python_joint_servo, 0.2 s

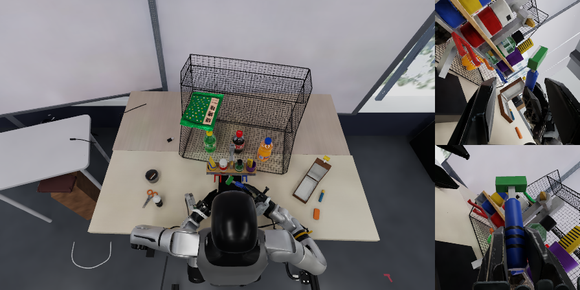R joints 9 -48 16 -20 -10 -38 3, 233 -62 149, 61 77 17, 44 -51 74, 16. L joints -22 64 -92 -37 -88 -62 -14, 213 47 142, 75 -63 22, -49 -30 82, 43. Camera -150 38 1027, 55 1 -83, 0 -100 -1
right.servo_j([0.158, -0.840, 0.272, -0.341, -0.180, -0.663, 0.046])
right.gripper.move(0.016)
left.servo_j([-0.392, 1.114, -1.599, -0.642, -1.531, -1.083, -0.239])
left.gripper.move(0.043)

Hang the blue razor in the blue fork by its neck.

right.servo_j([0.059, -0.653, 0.306, -0.321, -0.648, -0.619, -0.109])
right.gripper.move(0.000)
left.servo_j([-0.391, 1.109, -1.599, -0.644, -1.525, -1.084, -0.239])
